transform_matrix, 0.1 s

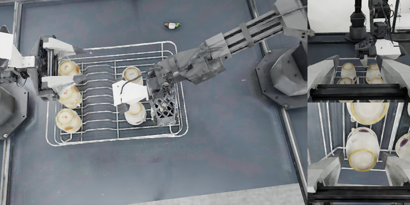R -65 -41 84, 0 3 -100, 100 6 0, 62. L 2 137 250, 0 -100 -1, -100 0 -1, 61. Camera -298 -9 794, 33 -2 -94, -11 -99 -2
right matrix: -0.063 0.998 0.001 -0.065 0.998 0.063 0.025 -0.041 0.025 0.002 -1.000 0.084; gripper: 0.062
left matrix: -0.013 -1.000 -0.002 0.002 -0.010 0.002 -1.000 0.137 1.000 -0.013 -0.010 0.250; gripper: 0.061

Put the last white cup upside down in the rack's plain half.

right matrix: -0.063 0.998 -0.001 -0.065 0.998 0.063 0.023 -0.041 0.023 0.000 -1.000 0.086
left matrix: -0.013 -1.000 -0.002 0.002 -0.009 0.002 -1.000 0.137 1.000 -0.013 -0.009 0.250; gripper: 0.062
